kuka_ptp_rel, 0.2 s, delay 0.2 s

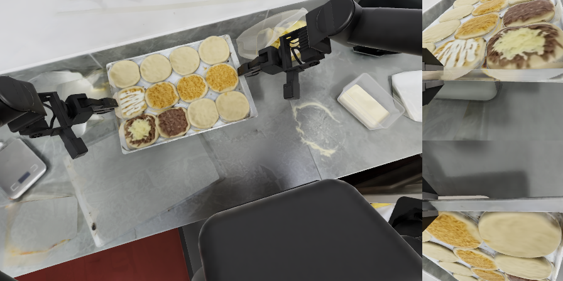R joints 77 -137 -44 -77 26 -34 -10, 523 -158 101, 26 69 -68, 0 70 71, 13. L joints 68 142 21 -67 -29 -38 35, 525 269 102, 26 -68 -68, 0 71 -71, 12. Camera 163 53 754, 25 -7 -97, -27 -96 0

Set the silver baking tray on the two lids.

R: PTP_REL {A1 -0.21, A2 0.12, A3 -0.07, A4 -0.17, A5 -0.03, A6 -0.06, A7 0.14}
R: GRIP(25.1)
L: PTP_REL {A1 -0.38, A2 -0.17, A3 -0.06, A4 -0.46, A5 -0.03, A6 0.04, A7 -0.20}
L: GRIP(25.5)
